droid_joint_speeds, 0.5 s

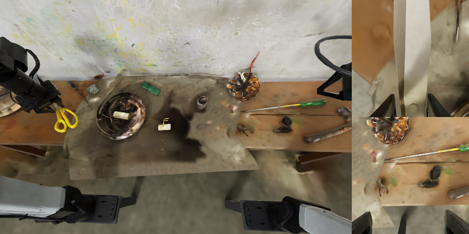R joints -13 77 98 -84 -6 -12, 272 -354 299, 46 0 -89, 1 -100 1, 67. L joints 22 99 83 -66 -6 -24, 318 459 131, 11 15 -98, 72 -69 -3, 31. Camera 58 1 555, 47 4 -88, 3 -100 -2

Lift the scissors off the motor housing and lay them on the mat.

[0.00, 0.00, 0.00, 0.00, 0.00, 0.00, 0.31, 0.09, 0.46, -0.08, 0.44, 0.00, -0.08, 0.75]
